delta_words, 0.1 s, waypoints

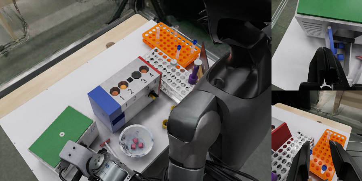R 222 530 645, -89 38 27, 29 2 96, 30. L -166 689 191, -57 78 24, 42 2 91, 0. Camera 773, 0 84 55, 100 0 0

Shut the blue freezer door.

R right 0 tipaway 0 open 1 L right 8 down 2 away 34 cw 2 tipright 1
